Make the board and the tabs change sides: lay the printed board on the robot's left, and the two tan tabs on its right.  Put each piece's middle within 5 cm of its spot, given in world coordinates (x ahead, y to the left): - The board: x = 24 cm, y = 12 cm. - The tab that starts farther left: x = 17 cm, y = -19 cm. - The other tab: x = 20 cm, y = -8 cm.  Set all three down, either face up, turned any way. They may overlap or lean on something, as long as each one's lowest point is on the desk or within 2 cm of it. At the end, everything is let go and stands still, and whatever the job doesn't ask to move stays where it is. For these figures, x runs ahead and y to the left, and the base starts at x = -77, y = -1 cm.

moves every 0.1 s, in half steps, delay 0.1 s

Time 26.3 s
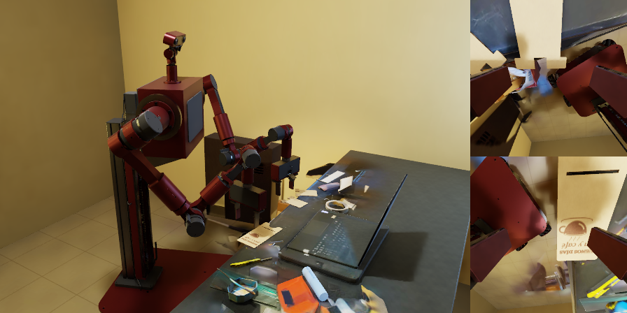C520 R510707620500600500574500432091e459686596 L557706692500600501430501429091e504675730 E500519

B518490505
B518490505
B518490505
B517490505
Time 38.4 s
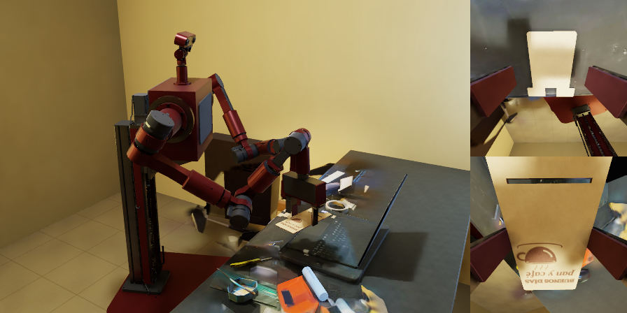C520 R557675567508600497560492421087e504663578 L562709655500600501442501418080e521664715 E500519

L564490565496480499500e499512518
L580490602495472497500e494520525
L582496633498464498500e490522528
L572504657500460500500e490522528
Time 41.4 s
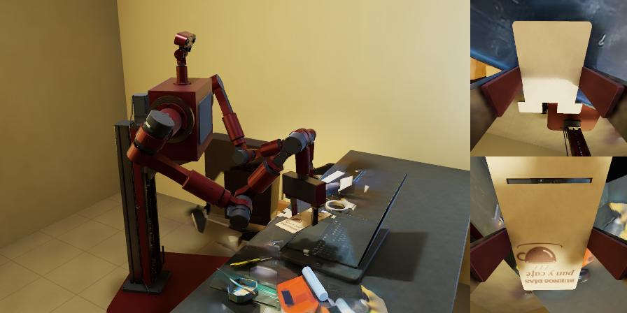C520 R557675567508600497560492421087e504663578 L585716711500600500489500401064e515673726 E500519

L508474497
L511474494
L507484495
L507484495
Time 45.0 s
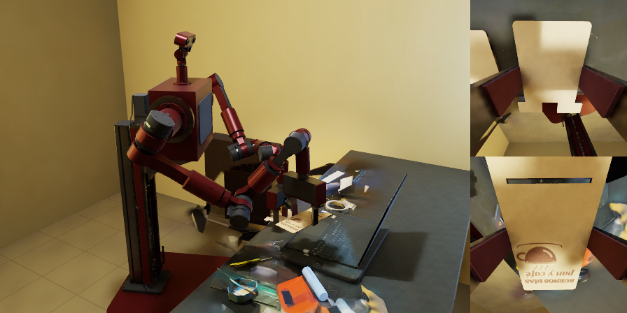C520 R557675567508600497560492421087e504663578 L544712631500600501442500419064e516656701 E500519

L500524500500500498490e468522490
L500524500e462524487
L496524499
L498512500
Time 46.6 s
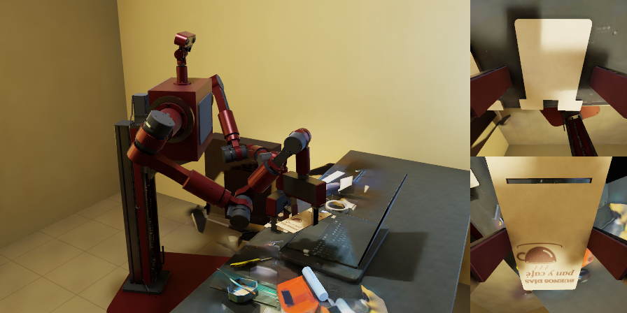C520 R557675568508600497560492421087e504663578 L544716631501600501441501419091e509659698 E500519

L500480500e488498490
L500480500e486498488
L500478498
L500478498
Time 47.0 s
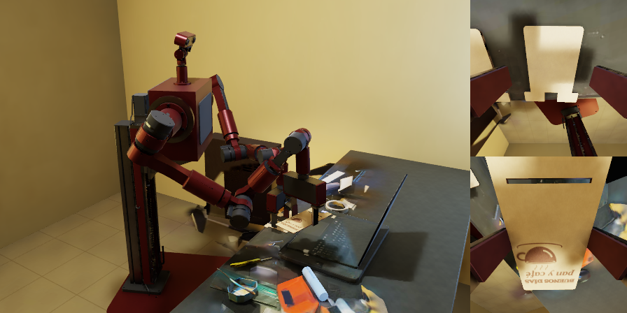C520 R557675568508600497560492421087e504663578 L544712631501600501442501419091e508659697 E500519

L500480500
L500480500
L500488500
hold
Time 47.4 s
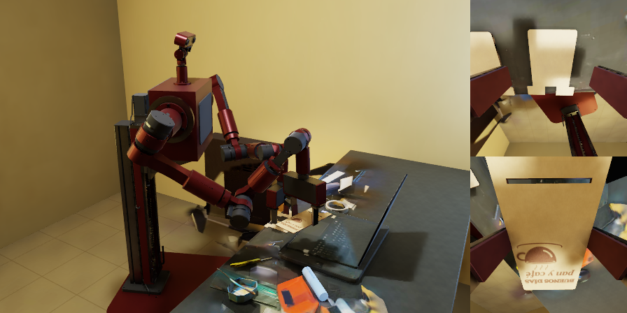C520 R557675568508600497560492421087e504663578 L544708631501600501442501419091e508658696 E500519

hold
hold
L503500510e501504506
L515498534500498502500e507516521
L528498569499496506500e516528542
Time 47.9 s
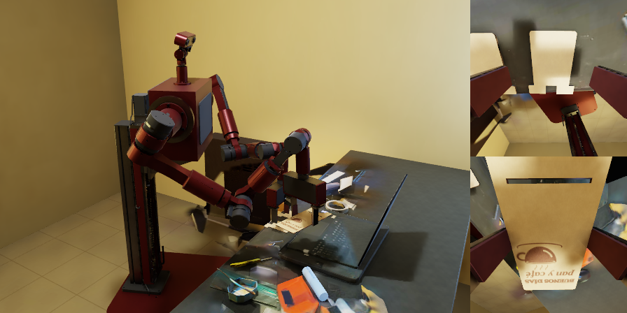C520 R557675567508600497560492421087e504663578 L546707634500600501442501418091e510660699 E500519

L539494601499494506500e521538562
L547488629501492504500e525544575
L548482651501494504500e527544587
L547476669500494502500e526542597
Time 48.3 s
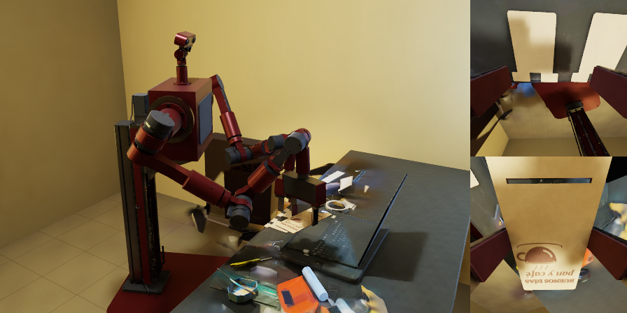C520 R557675567508600497560492421087e504663578 L555704660496600500445498416091e514667714 E500519

L542470676500492500500e523538600
L531468671500494498500e518530598
L521466661501494496500e515524591
L512468638503496493500e511516577
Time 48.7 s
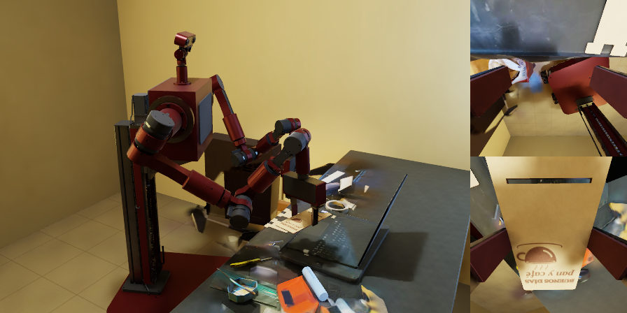C520 R557675567508600497560492421087e504663578 L562697697497600500449498414091e518674733 E500519

L505474604503498493500e507510560
L501486561e503506534
L501496522e502502512
hold
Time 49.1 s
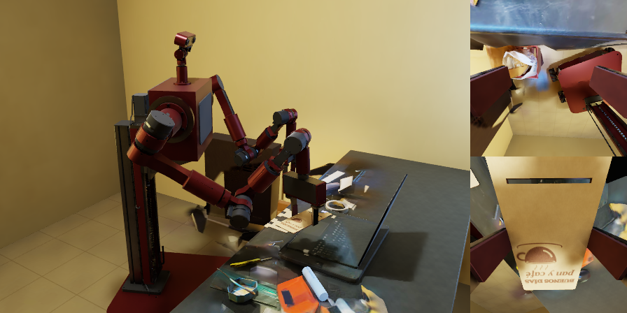C520 R557675568508600497560492421087e504663578 L563693712500600501450501413091e519676743 E500519

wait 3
B502502506
B503505512
B504509517
B504511519
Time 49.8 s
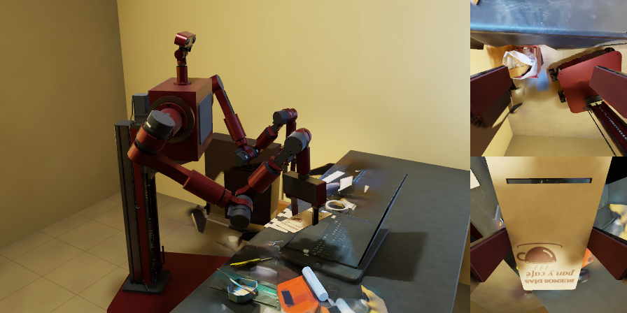C520 R559675569508600497561492421087e505663580 L562693714500600501451501413091e519676745 E500519

B505512521
B505512521
B505512522
B505512522
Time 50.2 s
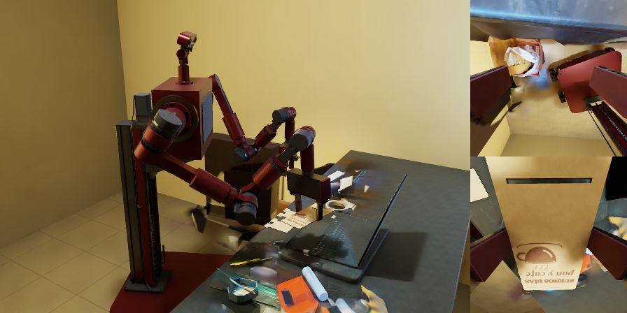C520 R564675577508600497564492424087e510663585 L562693722500600501455501411091e517676750 E500519

B505512522
B505512522
B505512522
B505513521
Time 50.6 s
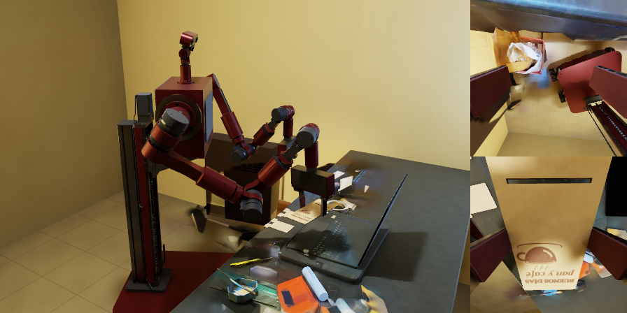C520 R569675585508600497567492426087e514663591 L561693730500600501458501409091e515676757 E500519

B505513521
B505513521
B505512522
B505512522
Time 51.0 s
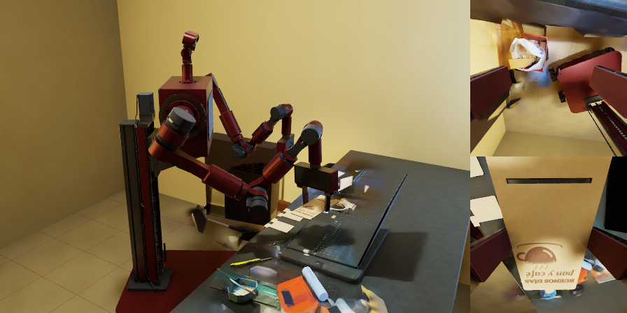C520 R573675594509600498570492429087e519663598 L560693738500600501462501408091e513676763 E500519

B504512522
B504512522
B504512522
B504512522
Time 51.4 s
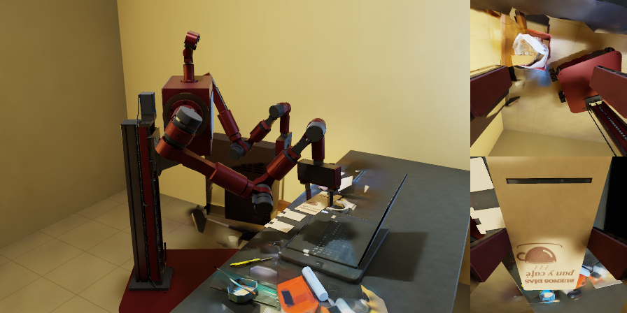C520 R577675602509600498573492432087e523663604 L558693746500600501466501406091e511676769 E500519

B504513521
B504513521
B504513521
B503513522
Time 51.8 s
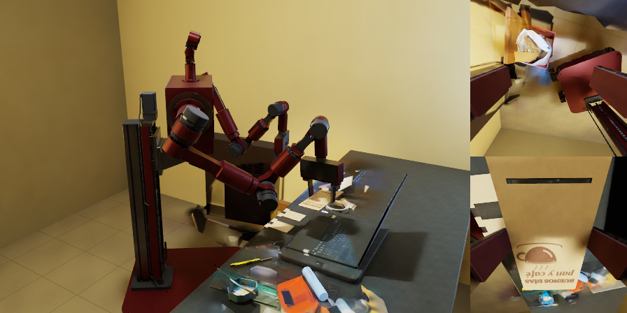C520 R581675611509600498575492435087e527663611 L557693753500600501469501405091e508676775 E500519

B503513522
B503513522
B503513522
B502510516
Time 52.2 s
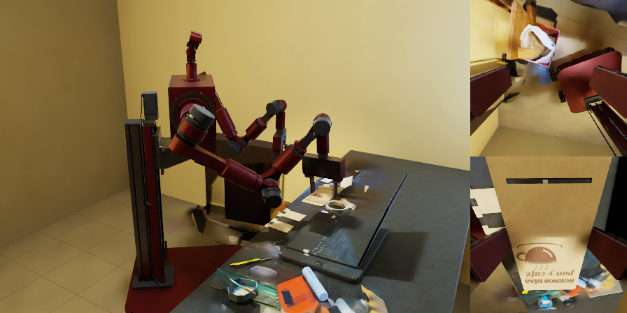C520 R585675620509600499578492438087e530663617 L554693761500600501473501404091e505676780 E500519

B501506510
B500503505
hold
hold
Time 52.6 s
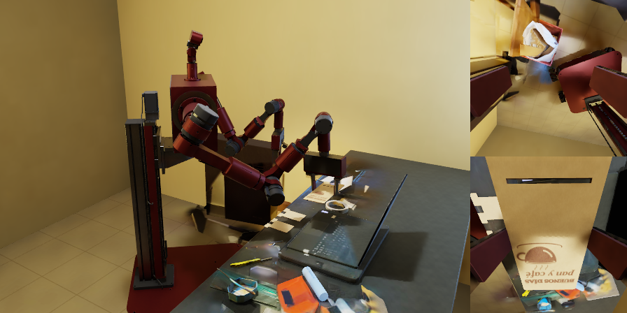C520 R586675624509600499579492439087e532663620 L553693765500600501475501403091e504676783 E500519

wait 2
R505500507e502498502
R515504526500496500490e501494508
R524512551498492500490e502490516
R531518578498490500490e501486524
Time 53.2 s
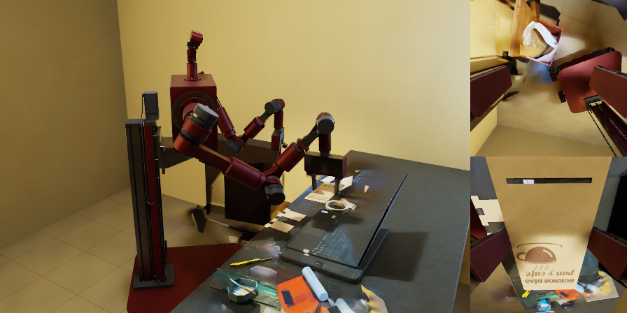C520 R589677630508600498581492441087e532662622 L553693765500600501475501403091e504676783 E500519

R534526601498488500490e503482529
R529534621500486500490e502480532
R520540631502486502490e502476536
R509548638502490502490e501474538
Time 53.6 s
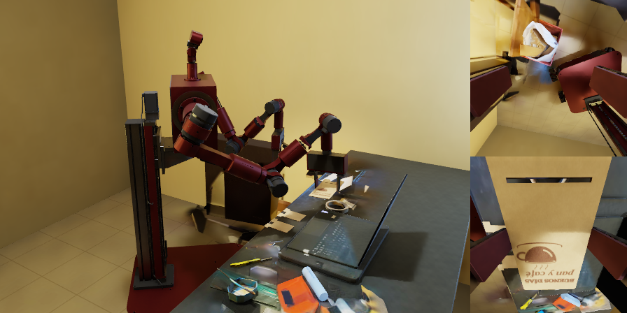C520 R595685655508600499586493449087e533658629 L553693764500600501475501403091e504676783 E500519

R497556637501492504490e499474538
R486560627501494506490e499474538
R476562612501500506490e498474536
R472562595499504506490e496478532
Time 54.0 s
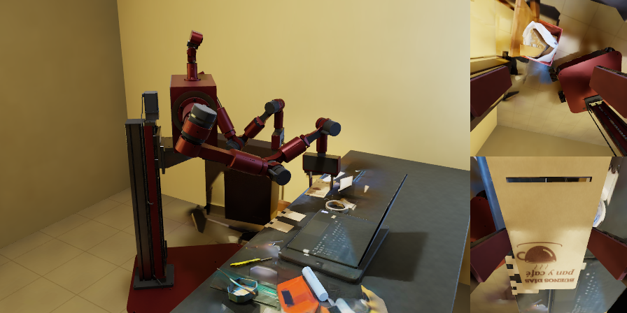C520 R593698682504600500587496451087e532652637 L553693764500600501475501403091e504676783 E500519

R470558577499504506490e499478528
R475546557499504506490e497484522
R481534538500506504490e498486516
R489518521e497496508
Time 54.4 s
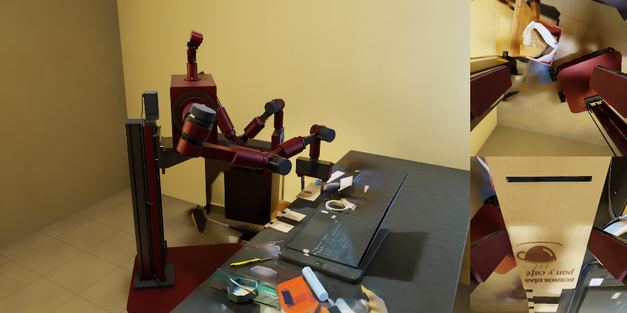C520 R587709695500600500585500447087e532649642 L553693765500600501475501403091e504676783 E500519

R497506508e500498502
hold
hold
hold
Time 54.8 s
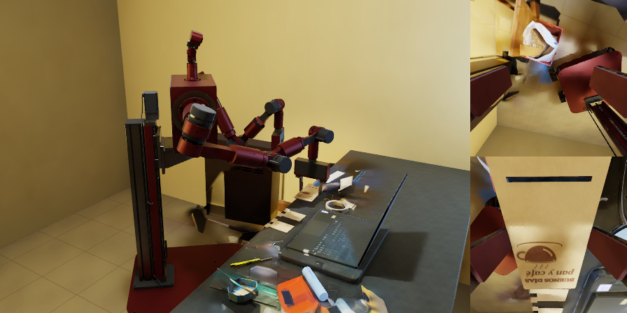C520 R587709697500600500585500447087e532649642 L553693765500600501475501403091e504676783 E500519

hold
R500510500
R498520502
R498524500
R498524500
R500524500
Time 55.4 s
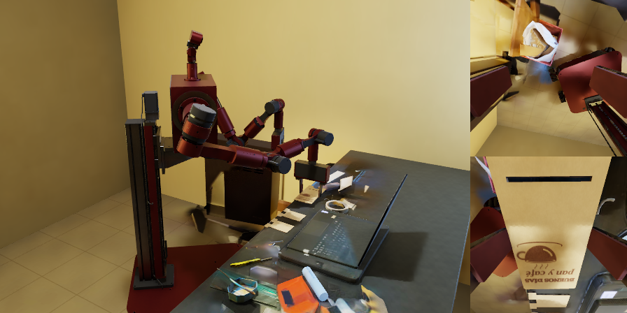C520 R587714697501600500585499447087e531649642 L553693765500600501475501403091e504676783 E500519

R500522500
R500516500
R498510500
R498504500500500502514e493498509
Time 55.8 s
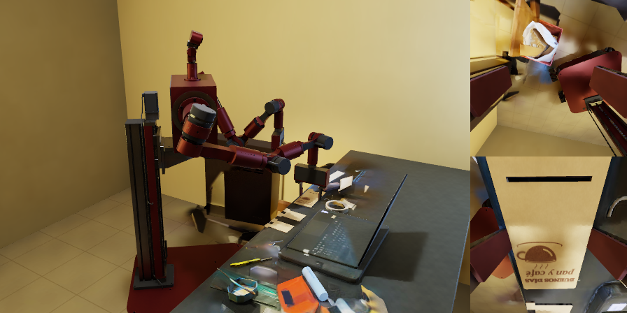C520 R587717697500600500585499447087e531650642 L553693765500600501475501403091e504676783 E500519

R500502500500500502505e495496509
hold
hold
hold
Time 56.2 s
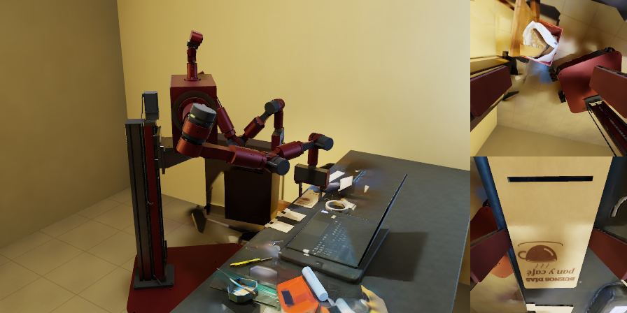C520 R587717697499600500585500447092e530649643 L553693765500600501475501403091e504676783 E500519

hold
R500494500
R500488500
R500480500
R500474500
R500474500
R500474500
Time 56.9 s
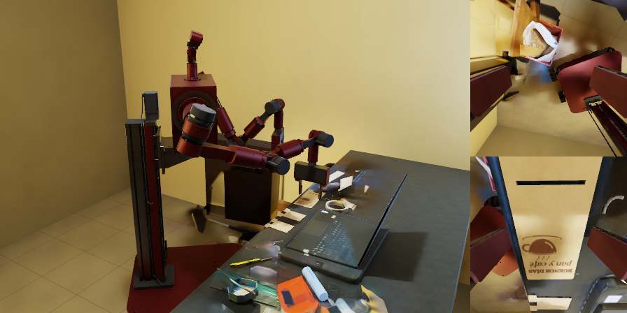C520 R586713697499600499585500447092e530649643 L553693765500600501475501403091e504676783 E500519

R500472500
R500472500
R502474500e493494511
R502474500e492494513
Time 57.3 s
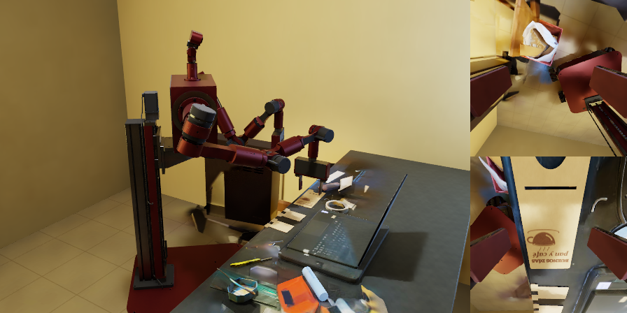C520 R587707697500600500585500447092e531647644 L553693765500600501475501403091e504676783 E500519

R498474500
R500474500
R500484500
R500494500
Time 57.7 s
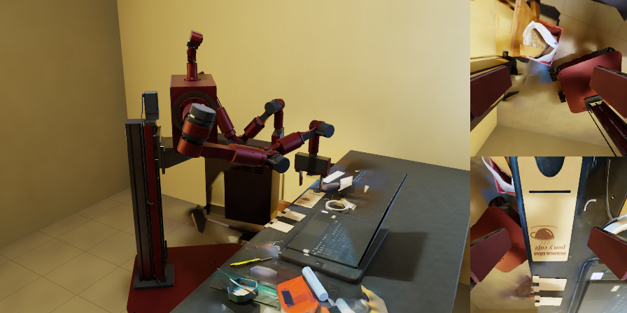C520 R587702697499600500585500447092e530646646 L553693765500600501475501403091e504676783 E500519

hold
hold
hold
hold
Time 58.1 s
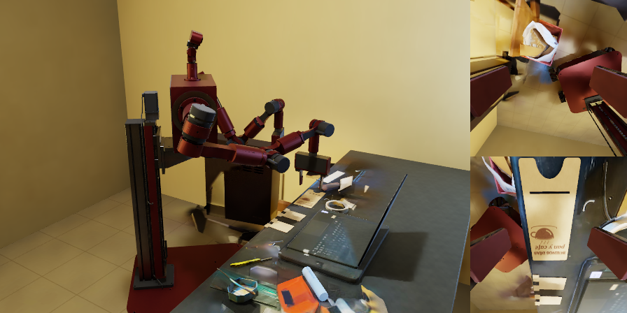C520 R587702697500600500585500447092e531646646 L553693765500600501475501403091e504676783 E500519

hold
hold
hold
hold
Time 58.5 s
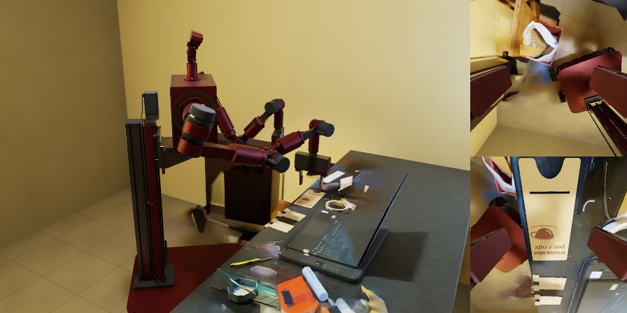C520 R587702697500600500585500447092e531646646 L553693765500600501475501403091e504676783 E500519

hold
hold
hold
hold
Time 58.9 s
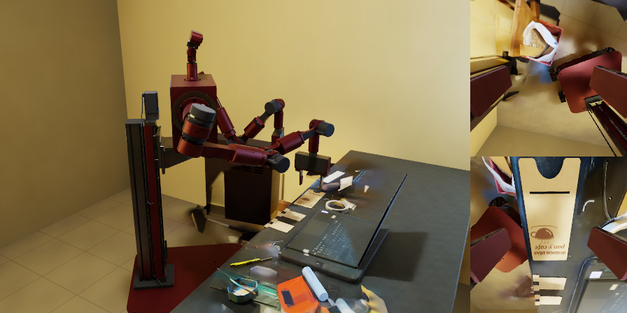C520 R587702697500600500585500447092e531646646 L553693765500600501475501403091e504676783 E500519

done
